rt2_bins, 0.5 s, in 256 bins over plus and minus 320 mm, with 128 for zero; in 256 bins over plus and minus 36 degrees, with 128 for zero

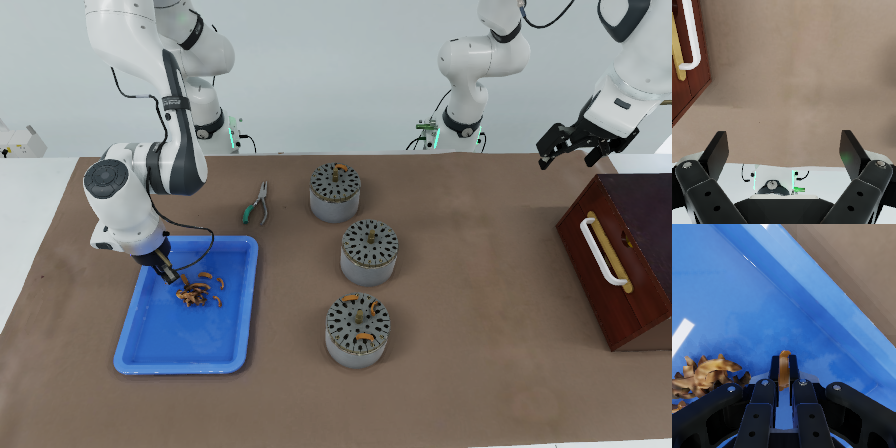R 563 -413 33, -1 -1 -100, -75 -66 2, 10. L 518 393 330, -14 0 -99, 4 -100 0, 88. Camera 1037 -77 865, -59 5 -80, 5 100 3

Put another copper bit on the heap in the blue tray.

0 128 128 128 128 128 128 254 128 128 128 128 128 128 0
